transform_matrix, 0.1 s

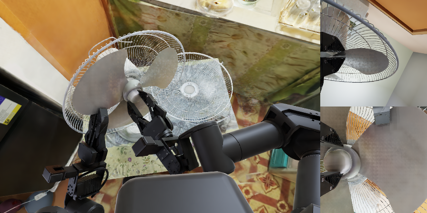R 371 101 373, 80 57 -16, 55 -63 54, 46. L 311 201 398, 86 -23 46, -45 -78 44, 11. Camera 143 21 898, 35 1 -94, 2 -100 0
right matrix: -0.211 0.555 0.805 0.371 0.522 -0.632 0.573 0.101 0.826 0.541 -0.156 0.373; gripper: 0.046
left matrix: -0.258 -0.447 0.856 0.311 0.586 -0.777 -0.228 0.201 0.768 0.443 0.463 0.398; gripper: 0.011

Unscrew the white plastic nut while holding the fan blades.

right matrix: -0.444 0.400 0.802 0.369 0.747 -0.329 0.578 0.103 0.495 0.855 -0.152 0.375; gripper: 0.032
left matrix: -0.259 -0.446 0.857 0.311 0.587 -0.777 -0.227 0.201 0.767 0.444 0.463 0.398; gripper: 0.000
